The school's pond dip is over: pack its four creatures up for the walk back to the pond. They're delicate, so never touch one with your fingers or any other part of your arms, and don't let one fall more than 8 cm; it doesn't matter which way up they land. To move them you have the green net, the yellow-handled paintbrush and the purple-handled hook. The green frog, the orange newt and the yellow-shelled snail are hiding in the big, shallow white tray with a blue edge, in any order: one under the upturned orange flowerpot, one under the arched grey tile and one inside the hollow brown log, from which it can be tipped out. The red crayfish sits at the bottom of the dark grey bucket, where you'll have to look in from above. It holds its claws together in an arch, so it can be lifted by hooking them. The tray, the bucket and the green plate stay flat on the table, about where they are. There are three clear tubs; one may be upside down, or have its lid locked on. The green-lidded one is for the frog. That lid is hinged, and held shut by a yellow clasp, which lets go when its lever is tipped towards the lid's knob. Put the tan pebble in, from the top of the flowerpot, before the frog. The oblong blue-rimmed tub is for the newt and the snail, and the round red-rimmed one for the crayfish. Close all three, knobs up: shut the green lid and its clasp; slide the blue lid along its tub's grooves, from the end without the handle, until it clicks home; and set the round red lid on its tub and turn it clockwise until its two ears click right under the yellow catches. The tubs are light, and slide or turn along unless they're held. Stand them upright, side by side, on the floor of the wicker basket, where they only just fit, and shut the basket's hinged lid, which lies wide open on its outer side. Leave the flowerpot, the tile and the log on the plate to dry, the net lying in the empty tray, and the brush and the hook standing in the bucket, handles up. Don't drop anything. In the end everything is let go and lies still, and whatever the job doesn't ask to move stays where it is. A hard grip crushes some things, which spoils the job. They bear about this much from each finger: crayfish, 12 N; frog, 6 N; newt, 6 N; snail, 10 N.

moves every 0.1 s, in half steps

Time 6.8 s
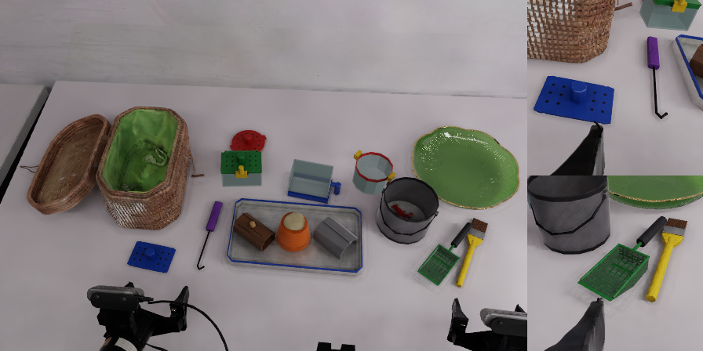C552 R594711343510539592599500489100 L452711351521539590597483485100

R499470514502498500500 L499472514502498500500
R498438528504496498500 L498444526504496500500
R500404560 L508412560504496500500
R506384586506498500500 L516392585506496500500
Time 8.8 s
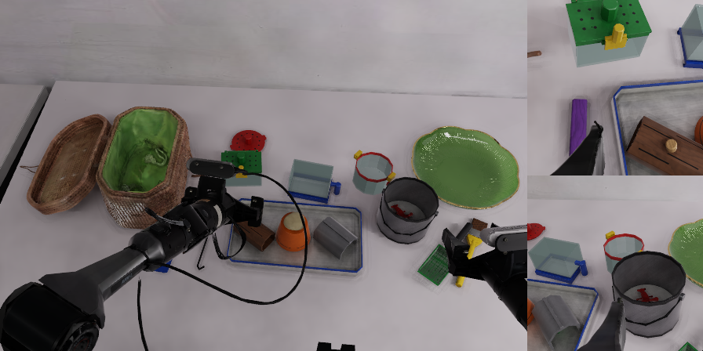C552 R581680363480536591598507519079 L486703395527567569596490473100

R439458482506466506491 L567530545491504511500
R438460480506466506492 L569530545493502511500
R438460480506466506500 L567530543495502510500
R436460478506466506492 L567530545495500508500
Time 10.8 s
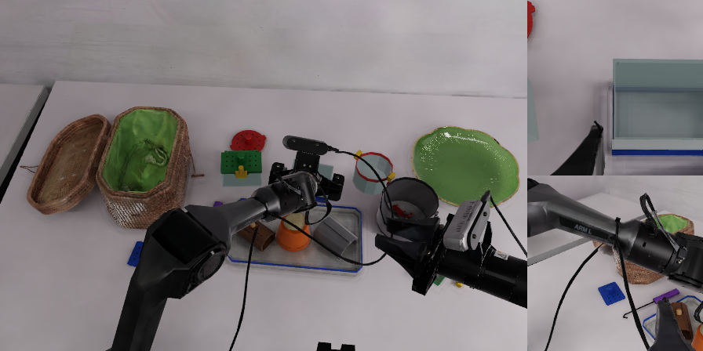C552 R540657347417521551554514583032 L523719421517571569597501475100

R480484497500488502500
R482486497502488502500
R482486497502488502500
R480488497500488504500
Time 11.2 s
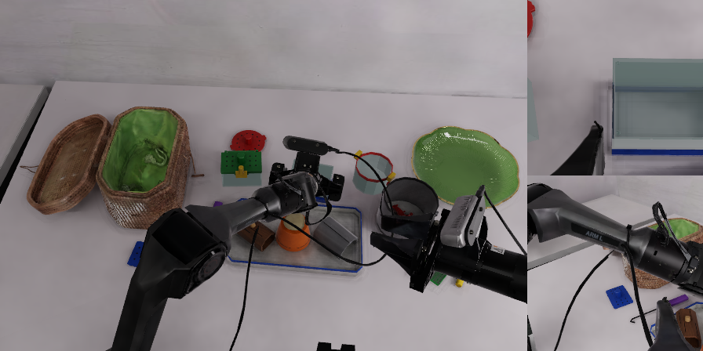C552 R538655347414520548551514585032 L523720421517571569597501476100

R482488495500490504500
R486492497500492502500
R492494499
R494496502
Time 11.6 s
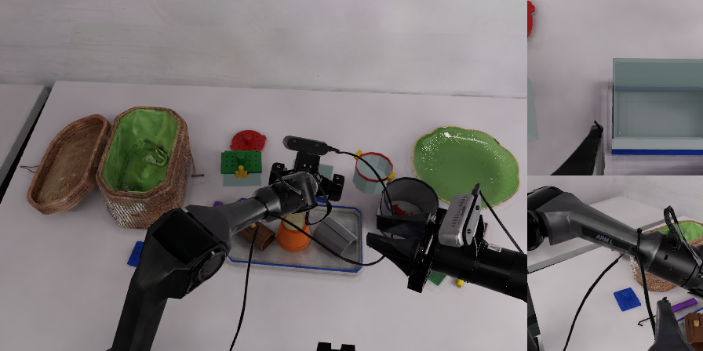C552 R536654346413519546548514586032 L523720421517571569597501476100

R496496502
R496496502
R496498500
hold
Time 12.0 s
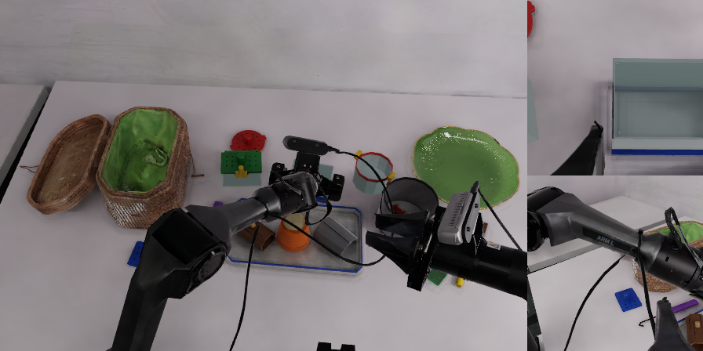C552 R536654346413519545548514587032 L523720421517571569597501476100

hold
hold
hold
L503512512500498498500
L506524522
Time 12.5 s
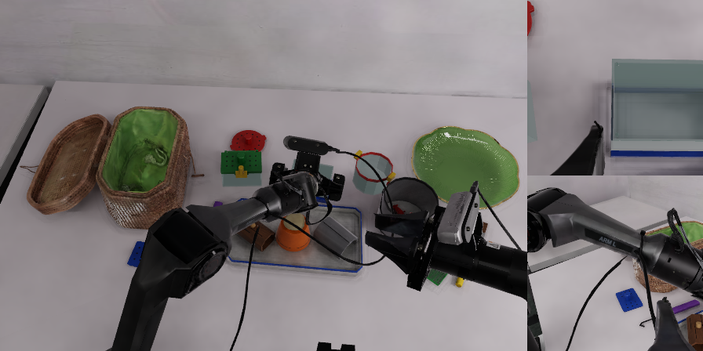C552 R536654346412519544547514587032 L524720421516571569597501476100

L503522520
L502522522
L502516524
L502512524
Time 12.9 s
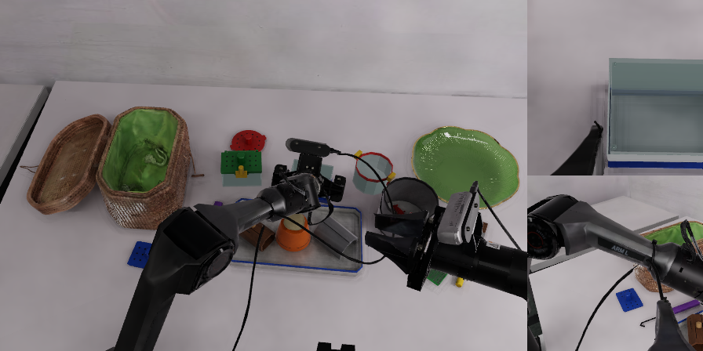C552 R536654346412519544547514587032 L525725424516571568597501476100

L502512522
L503510520
L503510518
L503510518
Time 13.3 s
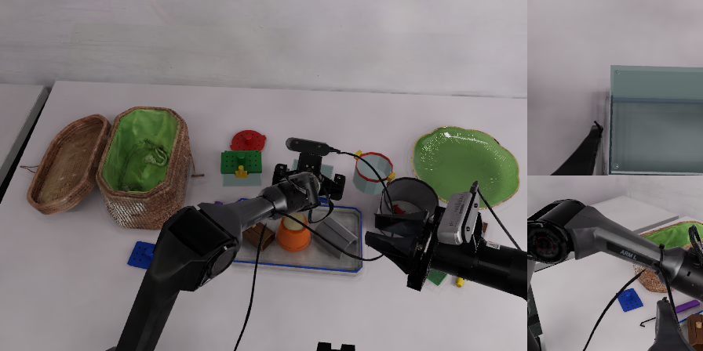C552 R536654346412519544547514587032 L525727426516571568597501477100

L501506514
L501504514
L501504512
L501502510
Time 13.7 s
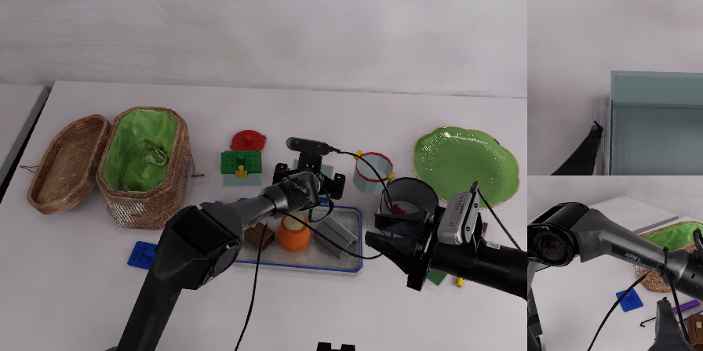C552 R536654346412519544547514587032 L525728427516571569597501477100

L500500506
L500498506
L500498506
L500498504
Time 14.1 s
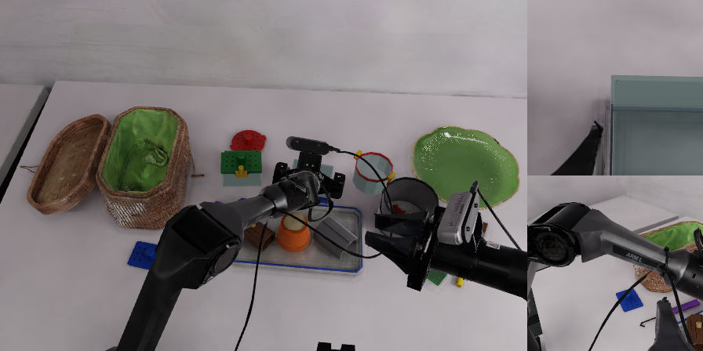C552 R536654346412519544547514587032 L525728428516571569597501476100

hold
hold
L500500500502500498460
L500502500502498500460
